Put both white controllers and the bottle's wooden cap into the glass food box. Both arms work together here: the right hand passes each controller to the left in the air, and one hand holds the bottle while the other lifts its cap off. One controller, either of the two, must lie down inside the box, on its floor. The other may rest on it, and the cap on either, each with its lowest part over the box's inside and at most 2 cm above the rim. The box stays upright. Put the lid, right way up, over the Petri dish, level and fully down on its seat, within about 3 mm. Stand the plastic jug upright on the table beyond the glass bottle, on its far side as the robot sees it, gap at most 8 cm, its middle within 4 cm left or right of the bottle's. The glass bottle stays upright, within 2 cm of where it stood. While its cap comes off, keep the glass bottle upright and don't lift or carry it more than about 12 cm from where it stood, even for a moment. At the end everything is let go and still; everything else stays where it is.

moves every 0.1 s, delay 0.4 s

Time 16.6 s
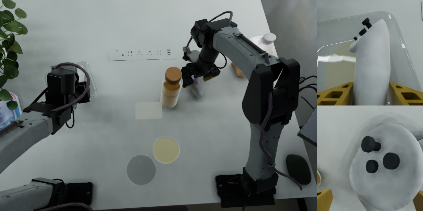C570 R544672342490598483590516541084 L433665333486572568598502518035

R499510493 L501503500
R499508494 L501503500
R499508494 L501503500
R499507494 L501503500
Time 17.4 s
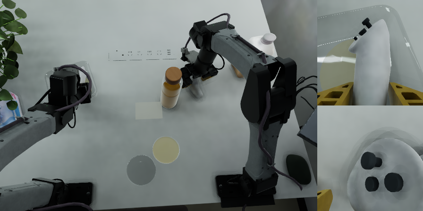C570 R543675343489598484589516543084 L433668334486572569598502517035

L500502499
L500502499
L500502499
L500502499
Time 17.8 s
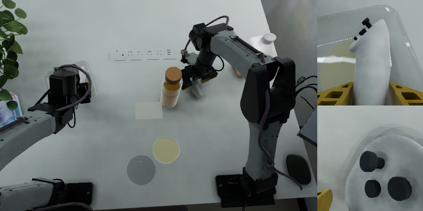C570 R543677342489598483589517543084 L433668334487571569598502517035

L500502499
L501502499
L501502499
L500502499
R500500500500500500460 L500502499499500500517
R500500500500500500460 L500502499499500500517
R500500500500500500460 L500501499500500500514
R500500500500500500460 L501497500
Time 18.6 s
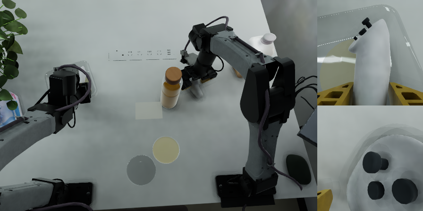C570 R543677342489598482589518543084 L433668334487572569599502517035

R500500500500500500460 L501497500
R500499500500501500460 L501497500
L501497500
L501497500
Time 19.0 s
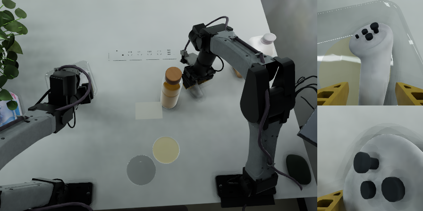C570 R543677342489598482589518543048 L432669334487573567599502517050

L500493501
L500489501
R500496500 L500480502
R500492500 L500471505
R500482501 L501460510503501499500
R500471502 L502451516506501499500
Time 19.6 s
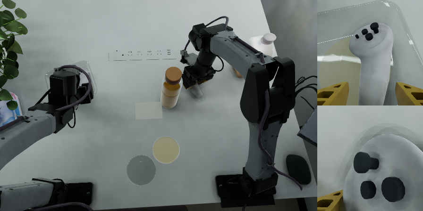C570 R543677342489598482589518543048 L432669334487573567599502517050

R498462506 L502445516509502500500
R496457511505500502490 L500447512510504501500
R491457515507503503490 L499451500509508505500
R487459518509506504490 L499452492509512508500
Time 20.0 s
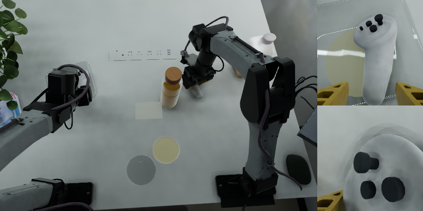C570 R543677341489598481589518543048 L432668330487577562599504517050

R475462529511513507490 L498455484510516512500
R465464536513519510490 L498463477510519515500
R454469538512524513490 L500477470508521517500
R448475535509527515490 L501484469507521519500
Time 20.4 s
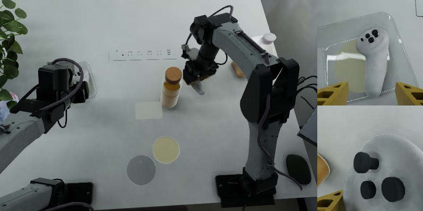C570 R542667342489598481589518542048 L433656329489575565599505511050

R442477528506528517490 L507484473508522518500
R439476521503528518490 L511484476509522516500
R434473512500527519490 L520482483511521512500
R428471507499527520490 L525481487512521509500
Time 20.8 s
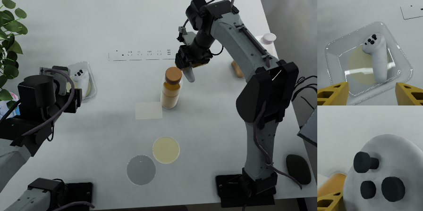C570 R532658353478598497593522531048 L432646321492567574598518495050

R425469497496527521490 L531479494513522506500
R425468490494527521490 L534474499514522505500
R429466480492528519490 L535475505513522504500
R433464474491528518490 L533476508512521504500
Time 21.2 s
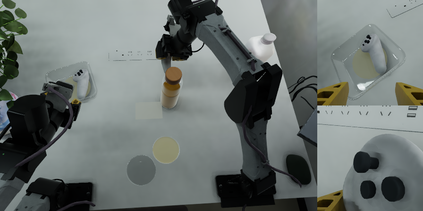C570 R512654359463593509593536510048 L435643313499558581592533477050

R443464469492528514490 L528480508510519504500
R453462467493528512490 L526483507509517504500
R469463471495526509490 L521485506507514503500
R479457478498524509490 L517486504506511502500
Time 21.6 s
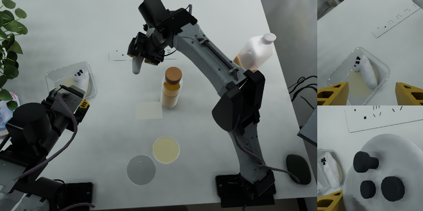C570 R486649354450585515585552489048 L445636313515546587584541464050

R490453489502520508490 L512487503505508501500
R497453497504516508490 L509486502505506501500
R502458503505512507490 L507487502504504500500
R505463505505509505490 L506488502504503500500
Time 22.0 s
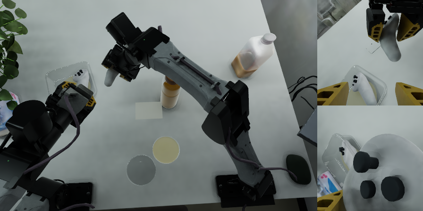C570 R468649340447583516577555467048 L451633315527540587576546455050

R505465506505506504490 L505488502503502499500
R505465505505505505490 L504488502503502499500
R504465504506504505490 L504488502503502499500
R504465504506504504490 L504488502503501499500
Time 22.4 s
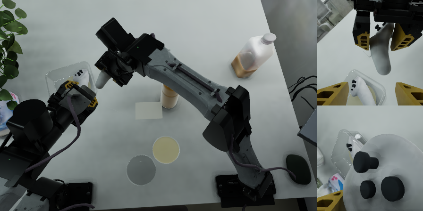C570 R464646337447582520570557457048 L453632315530540587574548452050

R504468504505503504490 L502489502503501499500
R502476503504502503490 L501489502
R500486502502501502490 L500491502
R499494502 L500494502
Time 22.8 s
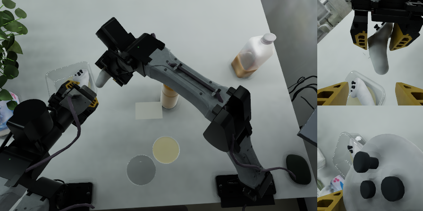C570 R465645337447582522569557455048 L453632315531539586573548452050

R499497501 L499497501
hold
hold
R500503500
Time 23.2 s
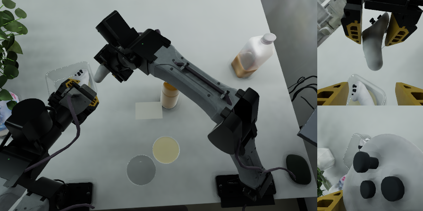C570 R465637338445579527566561456048 L454630316533537587573549452050

R500504500
R500504500
R500504500
R500504500
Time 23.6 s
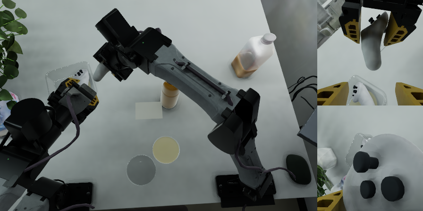C570 R465636338444579527566562456048 L454629316533537587573549452050

R500504500
R500503500
R500503500
R500503500
R500503500
R500503500
R500503500
R500503500 L503504507500499500521
R500503500 L506507515501498500521
R500503500 L510514529501496500510
R500503500 L513520538500495500500
R500503500 L509521533498495500500
R500503500 L505518525497495500500
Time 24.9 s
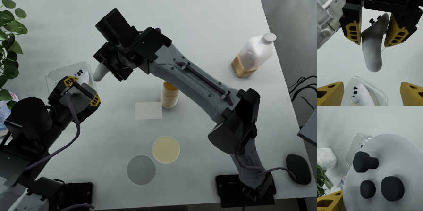C570 R465636338444579527566562456048 L455629316533536587573549452061

R500503500 L502505515500496499500
R500503500 L501500511501496498500
R500503500 L499501505500497498500
R500503500 L499501503500497499500
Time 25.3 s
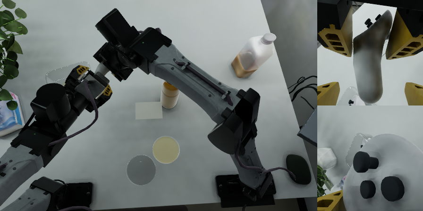C570 R465636338444579527566562456048 L460636329532537587573550452070

R500503500 L498500502
R500503500 L498500502
R500503500 L498500502
R500503500 L498500502
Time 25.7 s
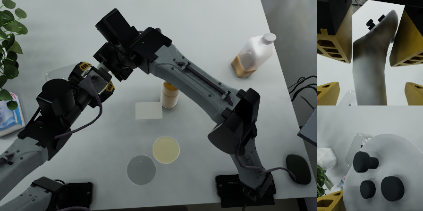C570 R465636338444579527566562456048 L461637332531536588573550453070

R500502500
R500502500
R500502500
R500502500
R500502500
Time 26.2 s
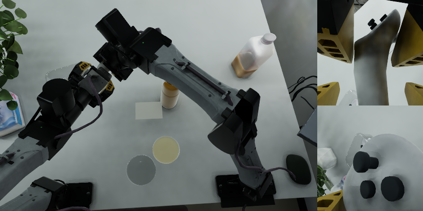C570 R465636338444579527566562456048 L460637332530536588574550455070

R500502500
R500502500
R500502500
hold
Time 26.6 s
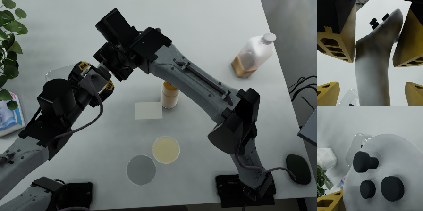C570 R465636338444579527566561456048 L460637332529536589575549456070

hold
L501500499500500500460
L501500499500500500460
L500500500500500500460
L499500500500500500468
L499500500500500500469
L499500500500500500469
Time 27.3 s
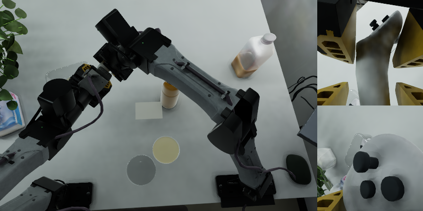C570 R465636338445579527566561456048 L460637332529536589575549455042

L499500500500500500469
hold
hold
hold
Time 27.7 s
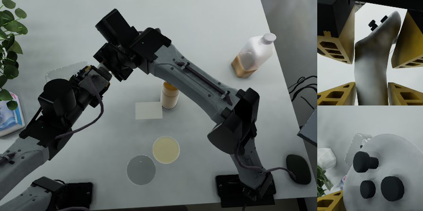C570 R465636338445579527566561456048 L461637332529536589575549455033

hold
R501500499500500500540
R501499499500500500540
R509488495500500500539
R516477492500500500509
R528458487502500501500
R536435484505500504500
R547417488511501506500 L496501499499498499490
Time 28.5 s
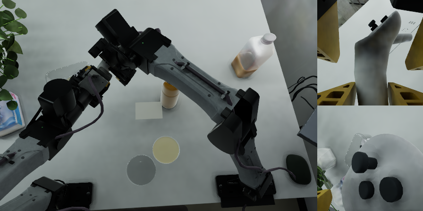C570 R465637338445579527566561456088 L461637332529536589575549455033

R555413493516503506500 L493501499497496498490
R559428497517503503500 L483503497494490495490
R560445501518504500500 L473500496492485492490
R568464507519504495500 L463495495491478488490
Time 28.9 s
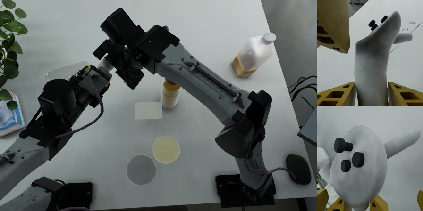C570 R473631333448581525568558454093 L461637332529536589575549455033

R575473512521503491500 L459492495491473486490
R582481515522502486500 L462489498491471484490
R585485514522500483500 L464488500491470484490
R585494511521498480500 L467489501492470484490
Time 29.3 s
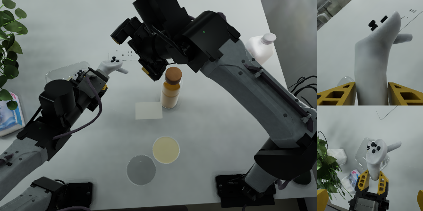C570 R490610332445575538564567461093 L456642329523546586579542456033

R584500509520497478500 L470490502492470484490
R583505506519496475500 L474493503492471486490
R582507505518496474500 L476496504492472487490
R582508506518496472500 L478497503493474489490
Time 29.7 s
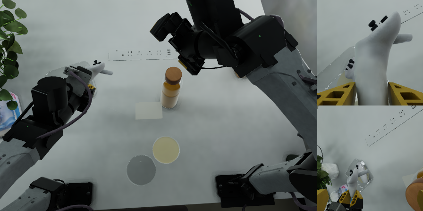C570 R516608337456574552571564469093 L445644326506559580592527473033

R582509507517496471500 L479497503495476490490
R582509509517496470500 L481496503496477491490
R581509510517496470500 L482497503496478492490
R577507508515497470500 L483497503496479493490
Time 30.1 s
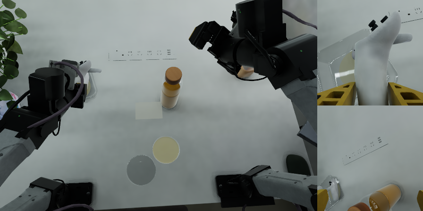C570 R544613340472573562583551478093 L438644325494570571599514495033

R571505505513497470500 L483497503496480494490
R558502501511497473500 L484497502497481495490
R548500497508497477500 L485497502498482496490
R532497495506497482500 L487497502499486497490
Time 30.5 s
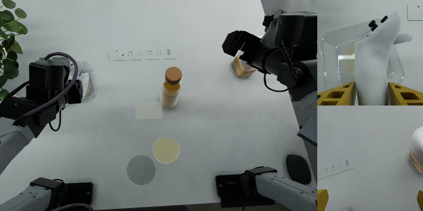C570 R568618344489567573593534484093 L435645325487576564599507512033

R521494495505498487500 L489497503500488498490
R510492496504498492500 L491496503501492500490
R506491496504498495500 L492496502501494501490
R503491497504499497500 L492496502501496501490
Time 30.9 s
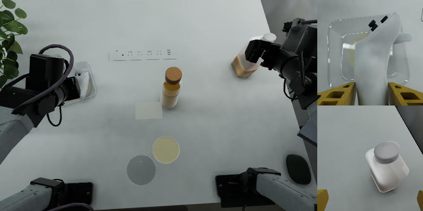C570 R591622346507559580598509485093 L431646325481581555596502529033

R502491497504499498500 L492496502501496501490
R501491497504499498500 L494497502500497501490
R501490497504500499500 L496498501
R500492498
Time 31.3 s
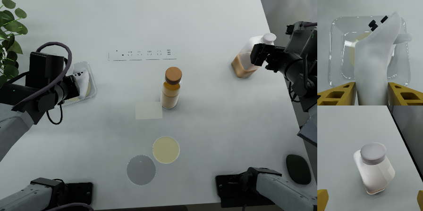C570 R595623346510558581599501487093 L430646325480582554594500535033

R500495499
hold
hold
hold
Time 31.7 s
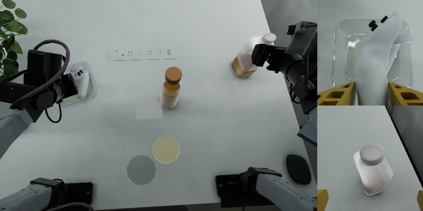C570 R595622346510556582599500487093 L429645325478581554593501537033

R501502507497500500482 L498505500500497500490
R502503513495500500482 L496510500500493500490
R504506531489500501491 L489523500500483500490
R506507546484500502500 L484534500500475500490
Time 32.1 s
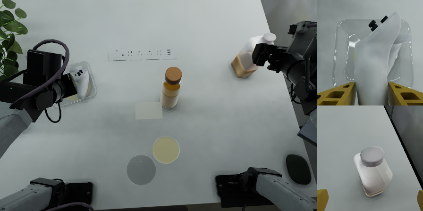C570 R595620345510555583599500487093 L429645325477581553593501538033

R507510548486500502500 L482546499499474501490
R506513542491500501500 L482553496498476501490
R504514528495500501500 L486547495498484501490
R502513520 L490539494498490501490
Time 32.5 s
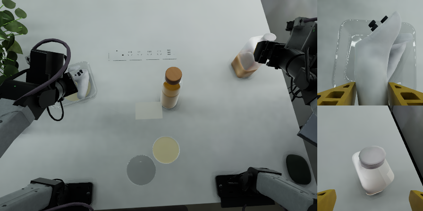C570 R596623350510563577599500488076 L427647327472581552589500546033

R501510514 L492530493499495501490
R501506514 L494527493498497501490
R501505512 L495523490496498501490
R501506510 L495520490496499502490
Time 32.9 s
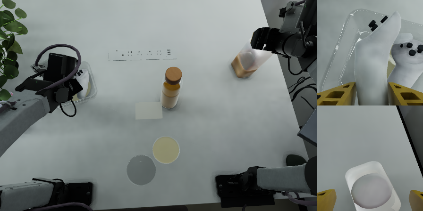C570 R597629361509571570599500487076 L423660330462581545577500564033

R501504508 L496516490497499502490
R500503507 L496514490497499502490
R500503507 L496514490497499501490
R500503507 L497513489497499501490
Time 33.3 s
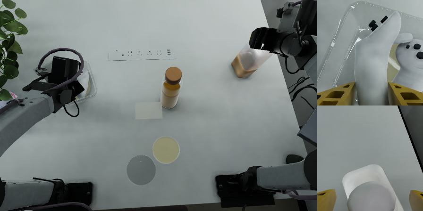C570 R598631363509571570599500487076 L422665331461580545575499566033

R500503506 L497513489496500501490
R500501506 L497513489496500501490
R500497504 L497513489496500501490
R500495503 L498512489496500501490
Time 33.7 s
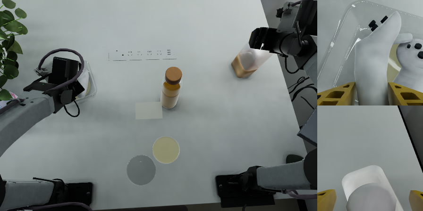C570 R598631364509571570599500487076 L422665331461580546575499566033

R500497502 L501508493497501500490
L502502498
L502502498
L502502499
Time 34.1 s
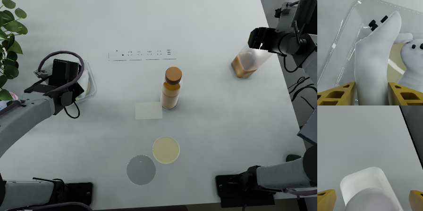C570 R598632365509572569599500487076 L421667329460580544574500567033

L502502499
L502502499
L502502499
L502502499
L502502499
L501501499
L501501499
L501501499
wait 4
R500500500500500500460 L501501499499500500517
R500500500500500500460 L501501499499500500517
R500500500500500500460 L501500501500500500515
R500502498499500499460 L499495506503499500500
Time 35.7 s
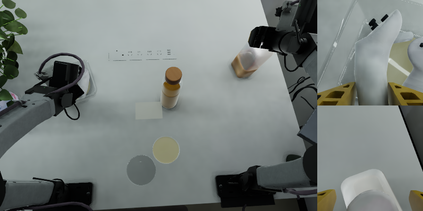C570 R598632365508571570599500487076 L421668329459580544574501567033

R501503498499500499461 L499495506503498500500
R501503498499500499461 L500495505503498500500
R501503498499500499461 L500495505503498500500
R500503498 L499495505503498500500
